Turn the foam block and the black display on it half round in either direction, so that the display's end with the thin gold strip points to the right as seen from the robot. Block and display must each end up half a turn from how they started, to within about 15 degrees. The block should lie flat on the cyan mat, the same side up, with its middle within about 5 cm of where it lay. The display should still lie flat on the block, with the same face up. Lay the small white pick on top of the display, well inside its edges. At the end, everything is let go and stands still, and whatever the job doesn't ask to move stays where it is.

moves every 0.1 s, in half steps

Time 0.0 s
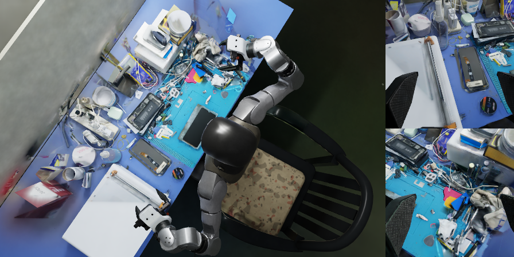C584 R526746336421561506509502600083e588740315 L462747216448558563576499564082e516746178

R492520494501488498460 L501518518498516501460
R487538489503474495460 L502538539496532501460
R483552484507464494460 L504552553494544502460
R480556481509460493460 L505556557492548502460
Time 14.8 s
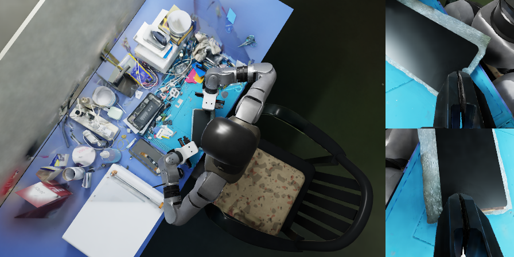C584 R519802294488575434402501519000e569756324 L511803261565566537549501413000e489763198

R485502529506508498500e491484513 L510496476504504499500
R485502529506508498500 L509498473
R489504520504508499500 L507496479504504499500
R493502519504508499500 L506498484
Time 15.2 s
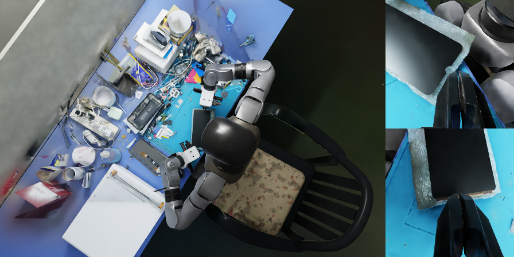C584 R517802299486577438403501523000e567755326 L513803256567565536547501412000e490761194

R492502517504506499500 L505498486
R490500517504506499500 L503500487502502499500
R490500517 L501498489
R494500514 L503498489
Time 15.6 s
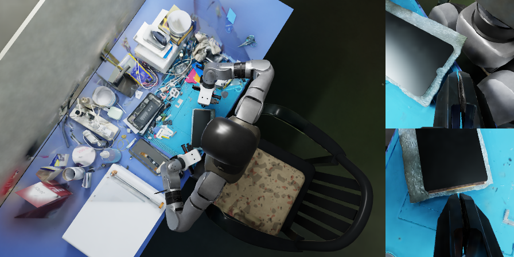C584 R515803301485578440403501526000e566755326 L514803254568564536546502411000e491760193

R494502514502504499500 L501502487
R496500507 L500500492
hold
hold
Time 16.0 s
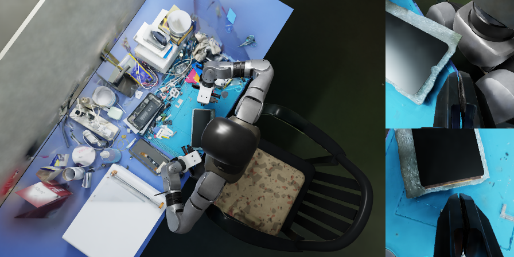C584 R515803303484579440404501527000e566755326 L515803253568564536546501411000e492759192

hold
hold
hold
hold
R515498502 L488498501
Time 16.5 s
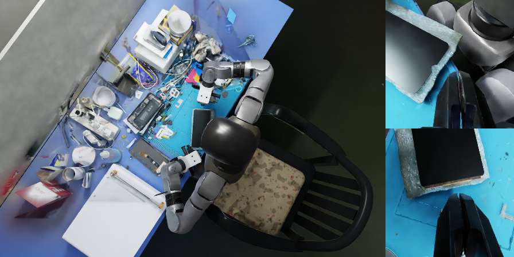C584 R515803303485579440404502527000e566755326 L514803253567564537546502411000e492759192

R532500504 L476496502
R527514501 L476514504
R508528498 L486530504
R496526495 L495528505
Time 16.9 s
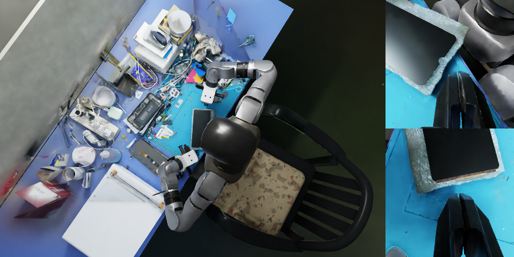C584 R518805303484578440404501528000e569754325 L512805254568564537547502412000e491761193

R504518491 L497518505
R505508486 L495508512
R505504480 L495504518
R508504483500502500500 L489504513498496501500
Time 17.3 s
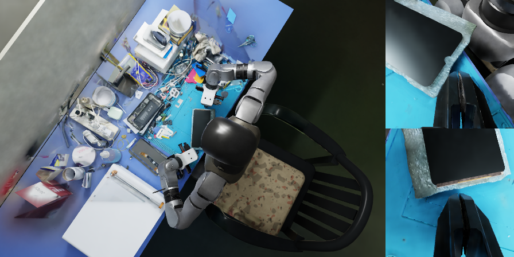C584 R519807301484579441404501528000e569755324 L511806256567564538546503412000e491763195

R511502489 L488504508496494501500
R512502492498504501500 L479504506495488504500
R514500496 L474502509495486504500
R515498494499504502500 L467500515497482505500
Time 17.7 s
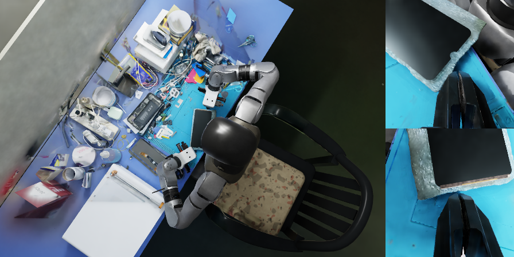C584 R521807300483578441405502530000e571754324 L508807257564566539551501414000e491763195

R514498490499504502500 L465498518498480507500
R513496488497506503500 L464500520496478507500
R511498487497506503500 L464498520496478507500
R513498486496506501500 L465498522498478507500
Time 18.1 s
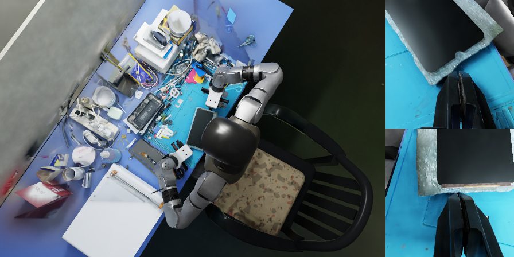C584 R523807299480578440406501534000e574753323 L503808259557569544561501421000e490762195

R513498486497506503500 L465496524497478505500
R515498486 L469496523497482505500
R513496486499504502500 L475496521499484504500
R509494495 L482496509501490502500
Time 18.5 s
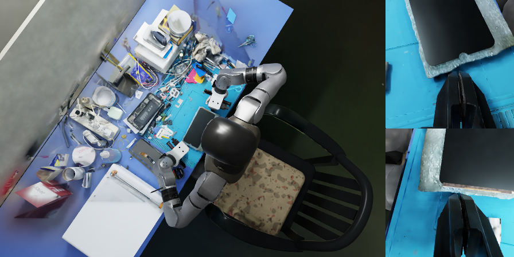C584 R526807297477577441407501537000e577751321 L498808262550572548569501427000e490762196

R509496504 L485494500
R508482508 L488480493
R508468508 L487468491
R503450520492496502500 L480448503495498505500
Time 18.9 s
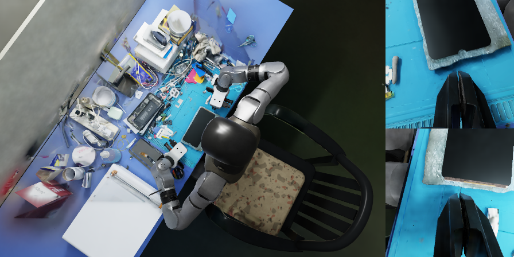C584 R527804299477577441407501538000e578748322 L496804261549572549570501429000e488760195

R494438531485490504500 L474436518490496509500
R490438546481488505500 L464442528487494514518
R488440553481488507500 L462458527485492512518
R490450555481490505500 L462484527484492511513e469506544
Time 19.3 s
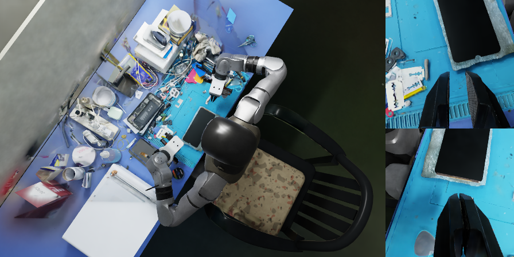C584 R524794307478570432405501531000e575746325 L491795266542578546571503430016e483757199

R493462552483492505500 L466500526486492508500e474510542
R496472545486494502500 L465510524486492510500
R504488524489498499500e481486514 L472508510490492509500
R505492517493498498500e483480513 L476512511493494506500
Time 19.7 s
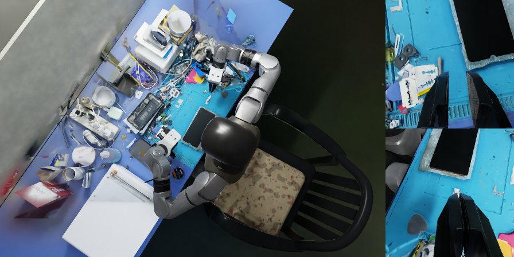C584 R523789314479565427404500527000e570747327 L487796269539582542573501431016e480758205

R504494515494498500500 L477514513495496505500
R496492516492498502500 L474514518495496505500
R500494515494498500500 L477512515496496507500
R503496512496498499500e486490508 L480510512496496507500
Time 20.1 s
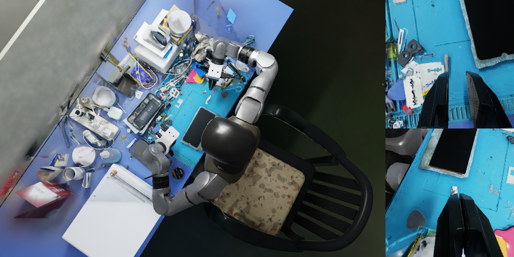C584 R522787316480562424403500526000e567746329 L485799271537584540574500432016e479759208

R503496510496498499500e486484508 L480508512497498505500
R503496510 L480506512497498505500
R500498508494500502500 L480504512497498505500
R503498512 L480504512498498507500
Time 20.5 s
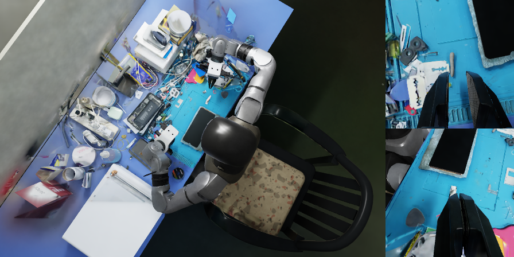C584 R522787318481560423403500524000e565745330 L484801272535585538574500433016e478760209

R503498510 L484502511499496504500
R505500505 L486500508
R505500503 L487496506
R503500503 L489496505
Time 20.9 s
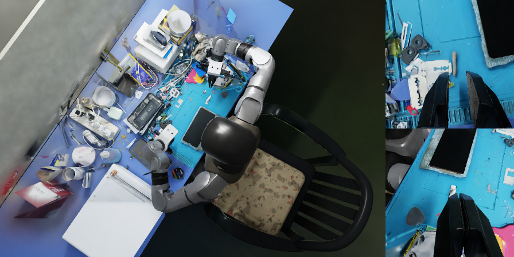C584 R522786318481560422403500524000e564744330 L483801272535586538574499433016e478760210

R503500503 L489494505
R503500503 L489494505
L491494505
L493496504
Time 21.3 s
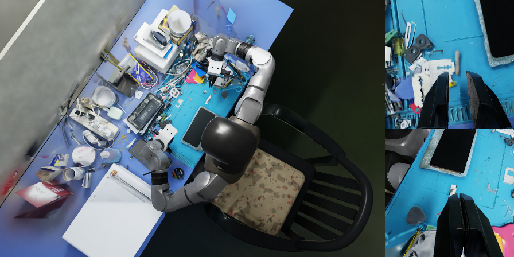C584 R522786319481560422403500524000e564744330 L482801273534586538575500434016e478760211

L497498503
hold
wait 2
L519514516
L537526527
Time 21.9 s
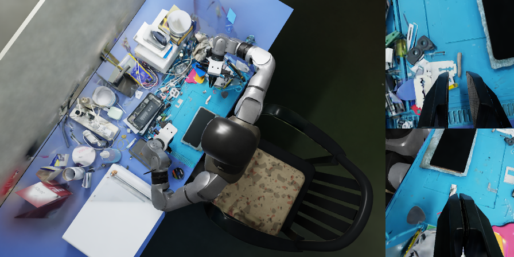C584 R522786319481560422403501524000e564744330 L483802275533586539575501434016e478760212

L534526524
L520526511
L512528505
L511528501
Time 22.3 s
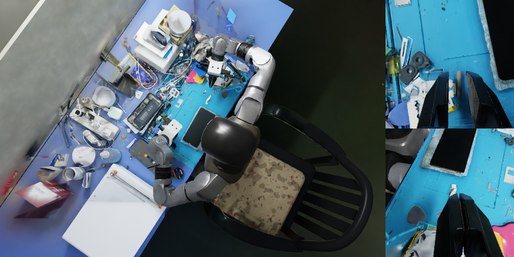C584 R522786319481560422403501524000e564744330 L486805278533586539575501434016e479763215

L508524498
L505518496
L506516498
L508512498500502500488
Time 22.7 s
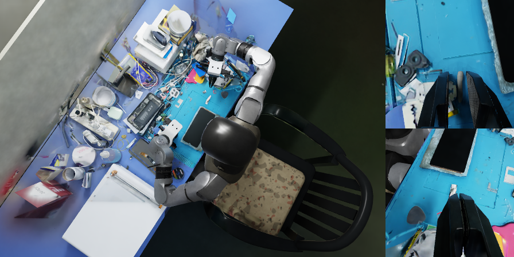C584 R522786319481560422403501524000e564744330 L486808278532586539575501434014e479764215

L508508498500502500489
L507506496500502500495
L508504498
L508504498
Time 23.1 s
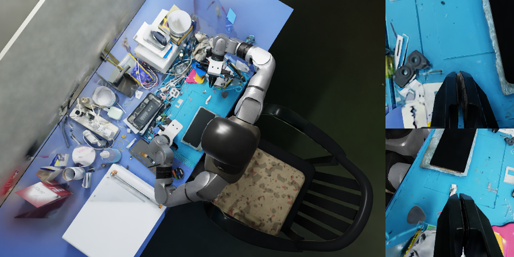C584 R522786319481560422403501524000e564744330 L486808278532586539575502434003e479765215

L507504496
L505492496
L503482497
L501464498
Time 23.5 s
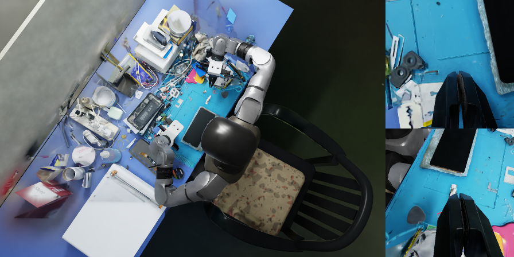C584 R522786319481560422403501524000e564744330 L487807277532587538575501434002e479764215

L499448502
L497458505
L499478502
L497492503
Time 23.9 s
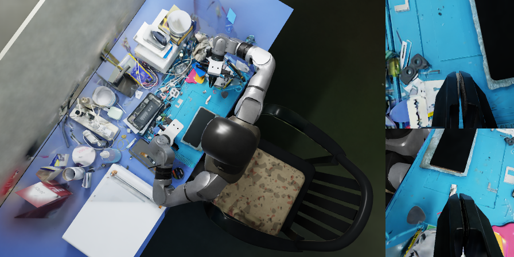C584 R522786319481560422403501524000e564744330 L488802277532587538575501434002e478762215

L497492503
L497494503
L497494503
L497494503
L499496502
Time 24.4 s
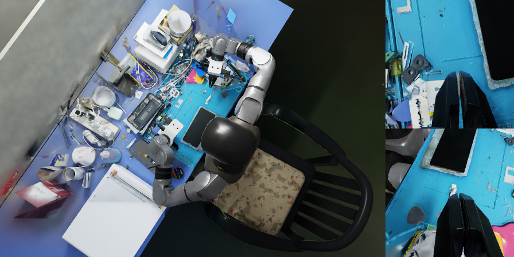C584 R522786319481560422403501524000e564744330 L487802278532586539575502434002e478762215

hold
hold
hold
L498508494500500500514
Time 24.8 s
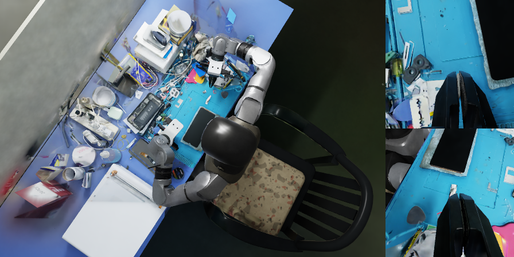C584 R522786319481560422403501524000e564744330 L487802278532586539575502434004e478762215

L497512490500500500514
L497516488500500500509
L495516491
L496516493
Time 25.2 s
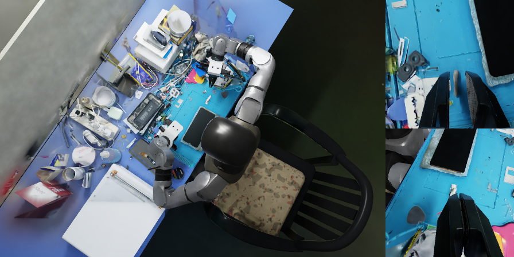C584 R522786319481560422403501524000e564744330 L487803276533586539574501433015e478762213

L497516497
L497518497
L499520498
L501518498
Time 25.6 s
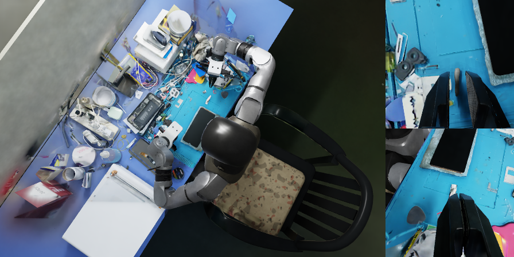C584 R522786319481560422403501524000e564744330 L487805276533586539575502433015e479763213

L501512498
L501508498
L501506498
L501506498
L501506498
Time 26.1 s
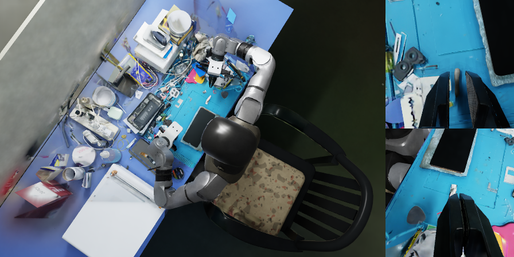C584 R522786319481560422403501524000e564744330 L487806276533586539575502433015e479763213

L501506498
hold
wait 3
L501504502
L501508504
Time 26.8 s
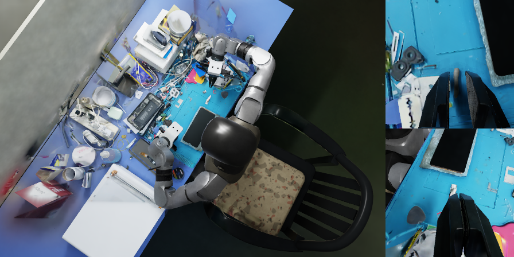C584 R522786319481560422403501524000e564744330 L487807276533586539575501433015e479764213

L504512505
L502510501
L500510500
L500510500
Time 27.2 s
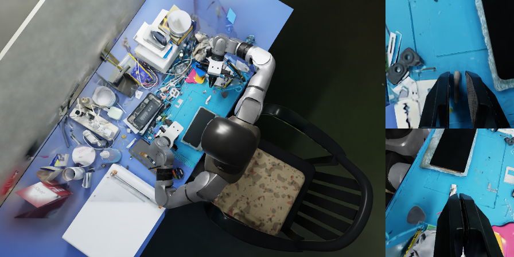C584 R522786319481560422403501524000e564744330 L487808276533586539575502433015e480764213

L500508500
L500506500498500499490
L499506498498500499490
L503506495497500497495
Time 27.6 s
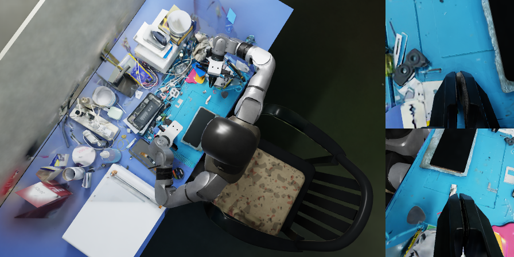C584 R522786319481560422403501524000e564744330 L486809277532586540575504433004e480765214

L506506492
L506506492
L504506493
L504506493
